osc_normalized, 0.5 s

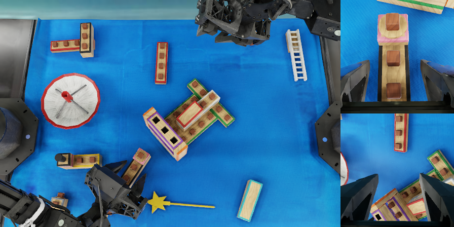R 180 -74 227, 20 48 -85, -1 -87 -49, 44. L -84 104 30, 69 -44 -57, -54 -84 0, 55. Camera -174 -5 791, 30 2 -95, 2 -100 -2

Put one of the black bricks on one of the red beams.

[0.000, 0.000, 0.000, 0.000, 0.000, 0.000, -0.26, 0.001, 0.002, 0.002, 0.002, 0.003, -0.012, 1.00]
